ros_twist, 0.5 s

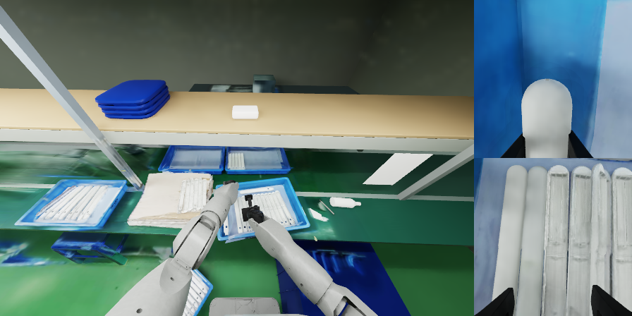R 555 -15 134, 58 11 -81, 20 -98 0, 51. L 666 144 57, 10 25 -96, 13 -96 -24, 26. Base. Camera 156 61 981, 71 -1 -70, 0 -100 0

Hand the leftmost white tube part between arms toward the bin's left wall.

right_twist: {linear: {x: 0.002, y: -0.025, z: -0.003}, angular: {x: 0.00, y: 0.01, z: 0.01}}
right_gripper: {position: 0.052}
left_twist: {linear: {x: -0.002, y: 0.005, z: -0.026}, angular: {x: 0.00, y: 0.00, z: 0.01}}
left_gripper: {position: 0.019}
cmd_vel: {linear: {x: 0.000, y: 0.000}, angular: {z: 0.000}}
